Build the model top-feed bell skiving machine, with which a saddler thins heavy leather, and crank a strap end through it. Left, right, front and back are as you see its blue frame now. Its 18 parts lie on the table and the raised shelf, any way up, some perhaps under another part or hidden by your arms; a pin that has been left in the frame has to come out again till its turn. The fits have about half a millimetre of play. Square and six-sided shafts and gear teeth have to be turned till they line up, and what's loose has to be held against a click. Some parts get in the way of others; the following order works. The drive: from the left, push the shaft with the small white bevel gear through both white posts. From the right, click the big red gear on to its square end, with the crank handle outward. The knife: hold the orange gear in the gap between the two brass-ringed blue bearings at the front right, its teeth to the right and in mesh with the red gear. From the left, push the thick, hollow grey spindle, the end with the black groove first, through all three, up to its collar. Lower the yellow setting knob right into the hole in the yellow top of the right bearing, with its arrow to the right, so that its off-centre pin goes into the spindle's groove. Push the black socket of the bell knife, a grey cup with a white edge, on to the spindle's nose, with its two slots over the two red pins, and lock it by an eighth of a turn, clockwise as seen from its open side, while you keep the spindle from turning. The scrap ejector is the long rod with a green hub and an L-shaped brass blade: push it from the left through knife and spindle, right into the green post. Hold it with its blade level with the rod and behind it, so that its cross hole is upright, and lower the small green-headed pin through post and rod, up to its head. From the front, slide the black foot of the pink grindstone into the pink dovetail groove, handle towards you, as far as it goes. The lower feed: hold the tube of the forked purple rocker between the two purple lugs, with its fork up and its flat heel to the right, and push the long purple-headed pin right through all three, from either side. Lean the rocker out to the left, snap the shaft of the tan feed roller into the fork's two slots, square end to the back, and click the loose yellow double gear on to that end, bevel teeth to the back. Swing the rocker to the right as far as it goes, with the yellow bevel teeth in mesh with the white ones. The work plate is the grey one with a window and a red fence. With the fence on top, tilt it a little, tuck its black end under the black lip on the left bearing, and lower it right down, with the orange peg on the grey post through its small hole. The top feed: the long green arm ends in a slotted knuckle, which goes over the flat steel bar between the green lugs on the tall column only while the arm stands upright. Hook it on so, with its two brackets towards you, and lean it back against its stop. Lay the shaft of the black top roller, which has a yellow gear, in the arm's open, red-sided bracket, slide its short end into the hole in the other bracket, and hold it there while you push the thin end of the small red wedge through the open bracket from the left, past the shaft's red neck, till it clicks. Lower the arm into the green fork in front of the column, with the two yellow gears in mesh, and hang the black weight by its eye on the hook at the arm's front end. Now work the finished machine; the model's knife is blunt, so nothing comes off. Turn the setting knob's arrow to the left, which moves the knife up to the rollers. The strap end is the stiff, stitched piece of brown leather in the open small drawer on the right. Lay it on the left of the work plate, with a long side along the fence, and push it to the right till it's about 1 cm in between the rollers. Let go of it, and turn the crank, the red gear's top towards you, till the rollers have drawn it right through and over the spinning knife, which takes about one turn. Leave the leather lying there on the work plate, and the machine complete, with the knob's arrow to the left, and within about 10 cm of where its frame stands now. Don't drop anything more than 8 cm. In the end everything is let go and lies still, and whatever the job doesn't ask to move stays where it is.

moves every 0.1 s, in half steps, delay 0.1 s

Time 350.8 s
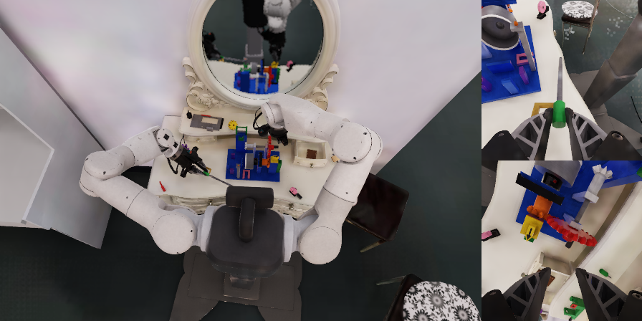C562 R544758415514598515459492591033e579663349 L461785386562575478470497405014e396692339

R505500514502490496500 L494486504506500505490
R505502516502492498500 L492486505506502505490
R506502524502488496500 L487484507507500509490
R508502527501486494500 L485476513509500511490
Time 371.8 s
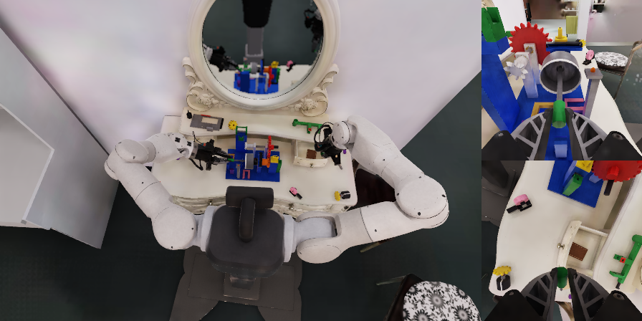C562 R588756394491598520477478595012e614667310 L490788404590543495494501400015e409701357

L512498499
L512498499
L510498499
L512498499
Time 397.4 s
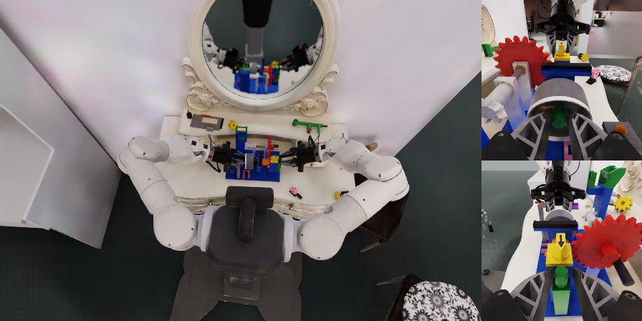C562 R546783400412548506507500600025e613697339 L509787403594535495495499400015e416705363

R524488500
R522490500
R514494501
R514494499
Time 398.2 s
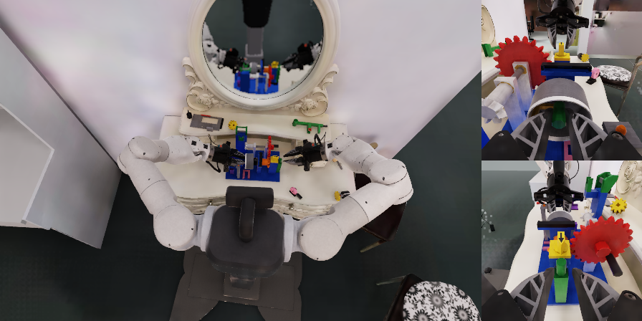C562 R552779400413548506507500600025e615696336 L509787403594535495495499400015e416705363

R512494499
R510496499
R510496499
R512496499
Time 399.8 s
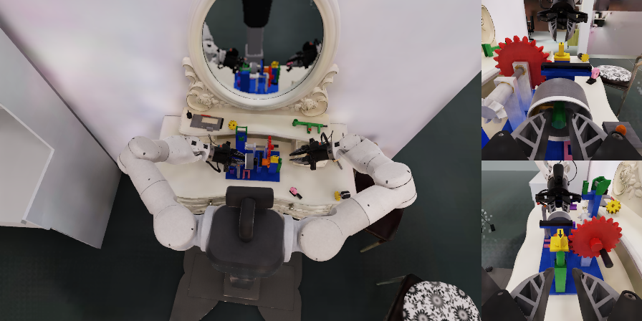C562 R557777399413548507507499600025e617696334 L509787403594535495495499400015e416705363

L500500500500500500506
hold
hold
hold
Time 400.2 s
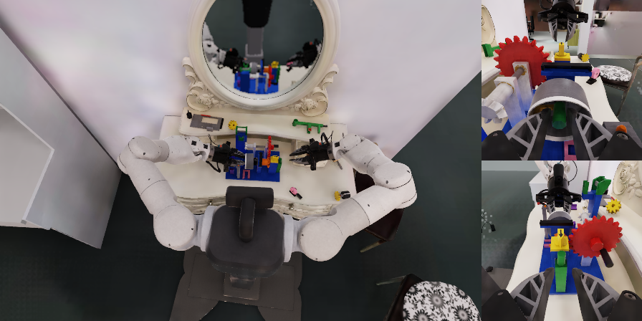C562 R558777399413548507507500600025e617696334 L509787403594535495496499400020e416705362

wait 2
L482494499
L466488501
L470490502
L476492500
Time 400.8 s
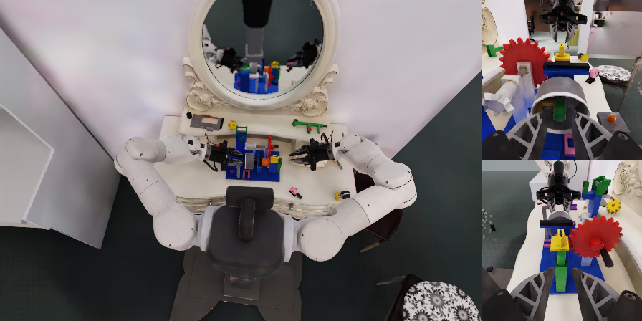C562 R558777399413548507507500600025e617696334 L505786403594535496496499400020e414704361

L476490498
L472492500
L480492500
L482496499
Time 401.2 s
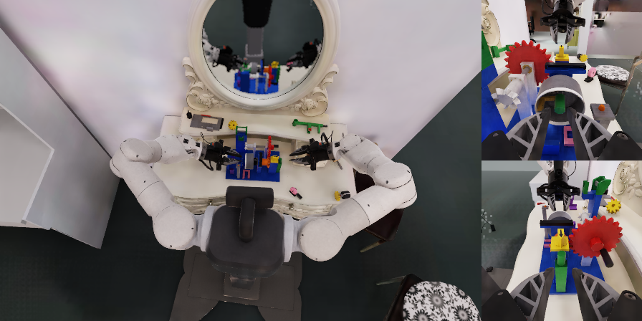C562 R558777399413548507507500600025e617696334 L500784403594535495495499400020e412703359

L486496501
L486496501
L488496501
L488498501
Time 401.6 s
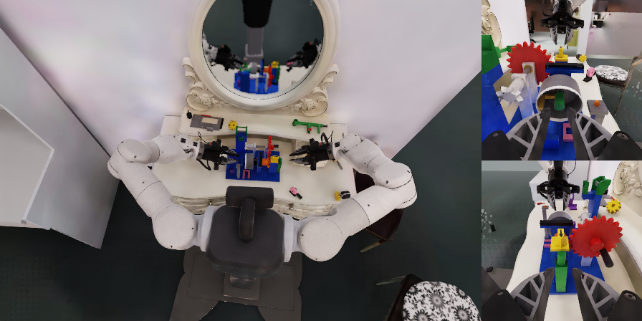C562 R558777399413548507507500600025e617696334 L498783403594534495495499400020e410703358

L488498501
L490498501
L492500501
L496500500
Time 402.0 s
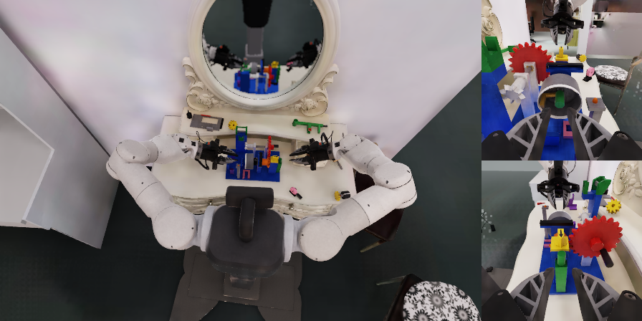C562 R558777399413548507507500600025e617696334 L497783403594534495495499400020e410703357

hold
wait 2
R503504492510488495507
R507508483519476490507
R506510481521470488500
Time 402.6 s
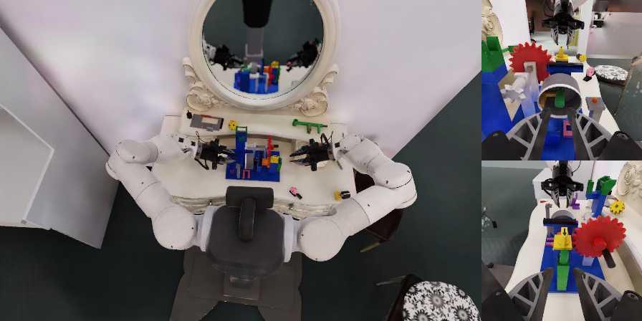C562 R558777398413550504502495600029e617696334 L497783403594535495495499400020e410702357

R504510482521470488500
R506510481523470488500
R506508481523470488500
R504508482521470488500
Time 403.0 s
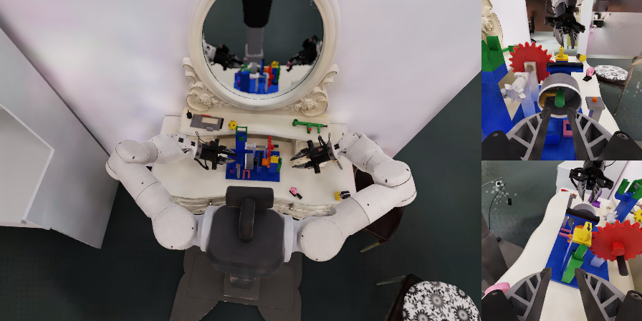C562 R560780393418557494479480596031e616695334 L496783403594535495495499400020e409702357

R504508482521470488500
R504508480523470488500e511506485
R502506480523470490500e514510479
R501506482523472492500
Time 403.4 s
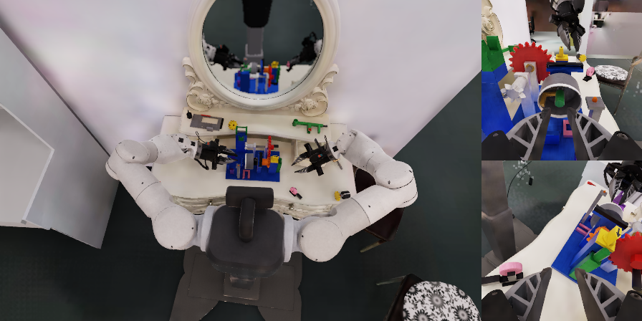C562 R562782389427567486455468583031e617694333 L496783403594535495495499400020e409702357

R503508482521472490500
R504506482521470490500
R503504482523470490500
R503506482523470490500e516514475
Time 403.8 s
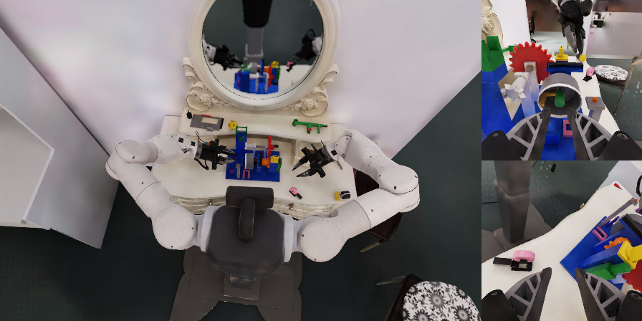C562 R564785384437575483436461566031e619695329 L496783403594535495495499400020e409702357

R503504482521470490500e516518473
R502506480521470490500
R502508480523470490500
R502508480521470490500
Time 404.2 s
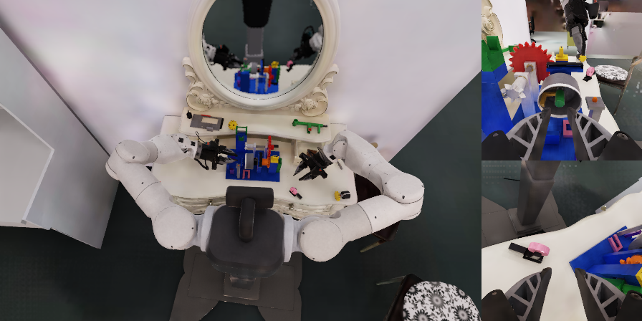C562 R565786381446582483422458547031e622698324 L496783403594535495495499400020e409702357

R502506480521470490500
R502506480521470490500
R502508478521470490500
R502508478521470490500
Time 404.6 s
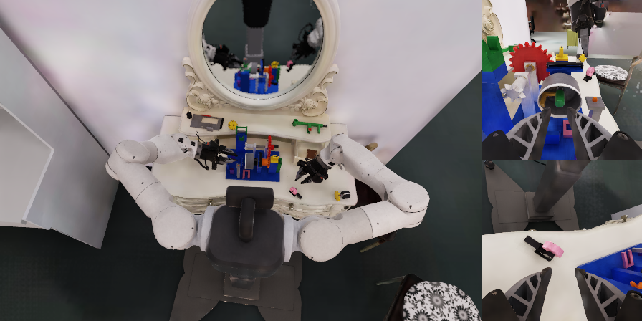C562 R567789377458590487410461519031e624700318 L496783403594535495495499400020e409702357

R502508478521470490500
R502508478521470490500
R502508478521470490500
R502508478521470490500
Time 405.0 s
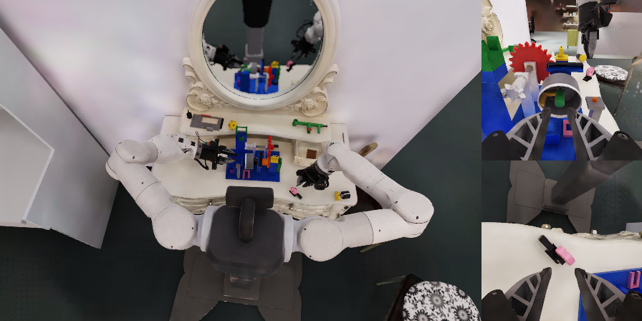C562 R569791373468594494406467493031e626703312 L496783403594535495495499400020e409702357

R502508478519472490500
R499504484512484495500
R501504486510484495500
R505506488513480491500
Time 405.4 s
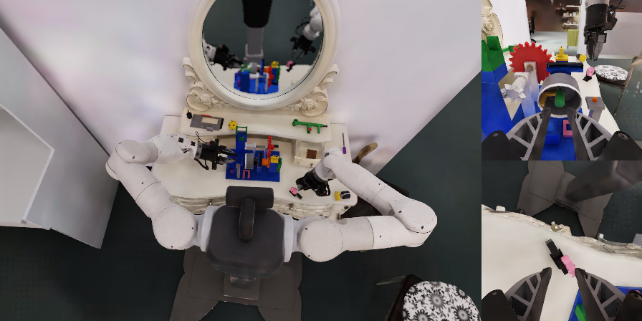C562 R570792370474596500406474476031e627705306 L496783403594535495495499400020e409702357

R503504486513482493500
R501504488512482495500
R503504488511482493500
R503502490511484493500
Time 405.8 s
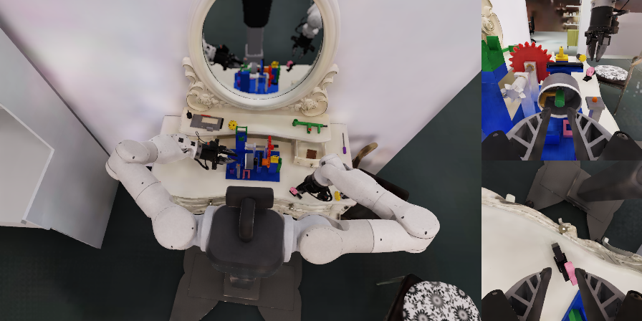C562 R571794368479598506409483461031e627704302 L496783403594535495495499400020e409702357

R501502492510486495500
R501502494510488495500
R503502492510488495500e491420517
R509500491507488493500e488414521
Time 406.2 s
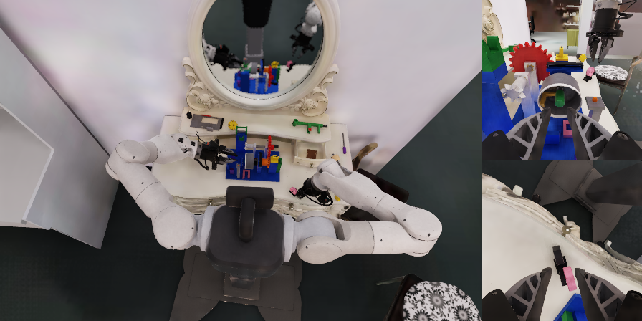C562 R570794367480597511412487454031e627702301 L496783403594535495495499400020e409702357

R509504487507488493500
R507506487507488493500
R503504490504492496500
R503502494504492498500e487460515
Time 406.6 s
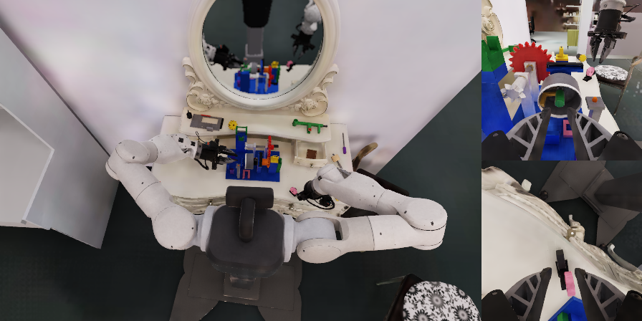C562 R571795365483597515416493446031e625690303 L496783403594535495495499400020e409702357

R505502494508490495500e485454517
R509506487507488491500
R503506488505488494500
R505504492508488495500
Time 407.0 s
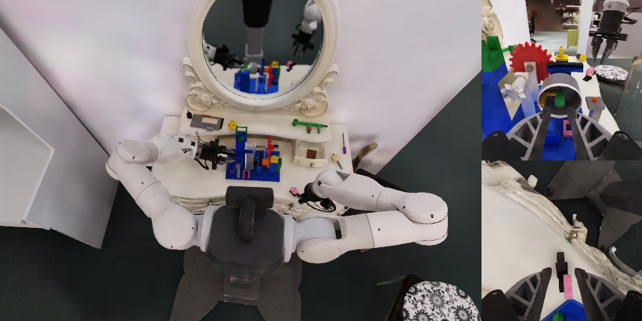C562 R572795364485597519420500440031e623684305 L496783403594535495495499400020e409702357

R503502494506492498500
R503502494
hold
hold
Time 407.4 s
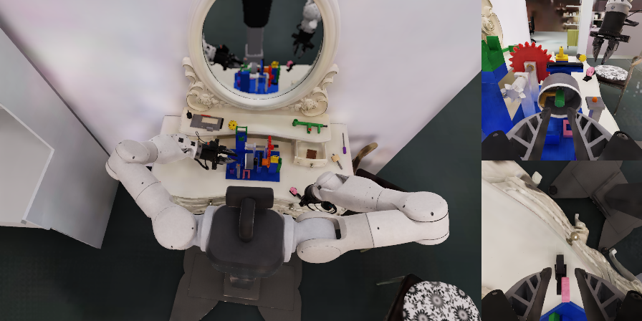C562 R572796363485597521422502437031e623682305 L496783403594535495495499400020e409702357

hold
R500510504
R499520506498498500500
R496524504
R496522504
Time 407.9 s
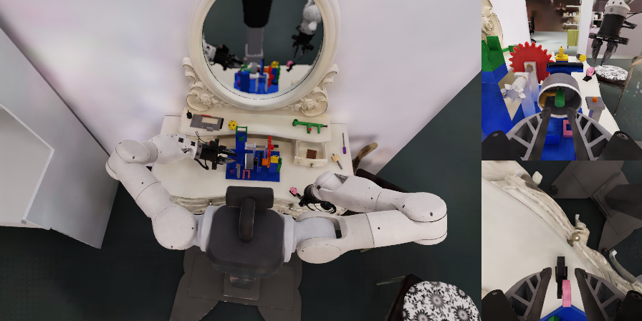C562 R572799364485597520423501436031e624686305 L496783403594535495495499400020e409702357

R496520504500498502500
R498518504
R498514504
R498514502
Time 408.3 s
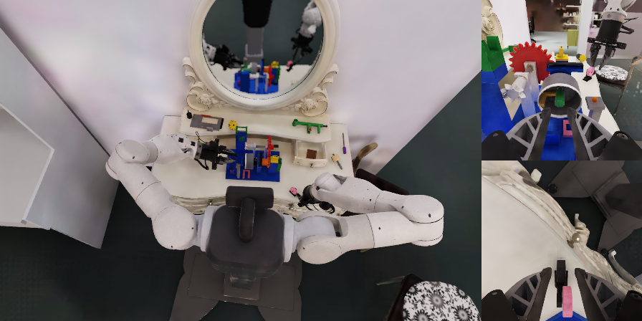C562 R571802364484597520424501435031e625691306 L496783403594535495495499400020e409702357

R498514504
R500512502e501510508
R500510502e499504510
R500510502498500500500
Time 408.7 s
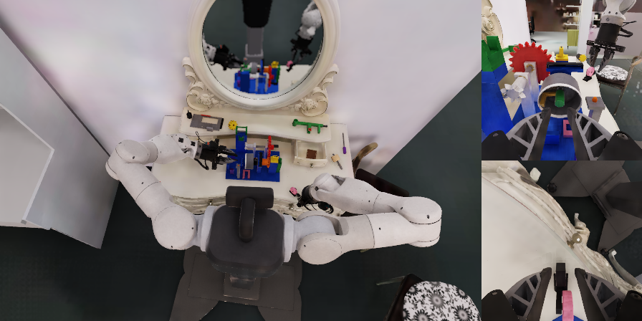C562 R571804365484596520424501435031e626695306 L496783403594535495495499400020e409702357

R498510502
R498510502
R500510502
R500510502e499500512
